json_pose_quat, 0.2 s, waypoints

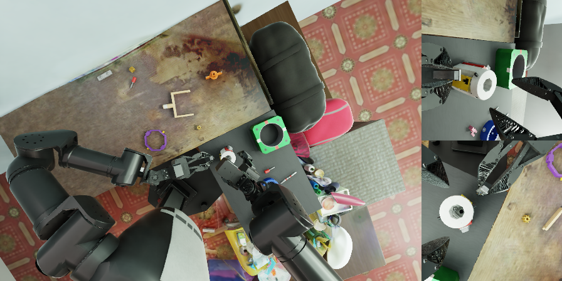R 351 3 125, -1 26 -97, 100 6 0, 77. L 293 69 64, 69 -52 -50, -51 -84 16, 17. Camera 416 173 819, -8 -7 -99, 66 -75 0
{"right": {"position": [0.351, 0.003, 0.125], "rotation": [0.093, -0.679, -0.723, -0.090], "gripper": 0.077}, "left": {"position": [0.293, 0.069, 0.064], "rotation": [0.202, 0.845, -0.194, 0.456], "gripper": 0.017}}

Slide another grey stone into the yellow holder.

{"left": {"position": [0.293, 0.063, 0.064], "rotation": [0.197, 0.833, -0.231, 0.462], "gripper": 0.000}}
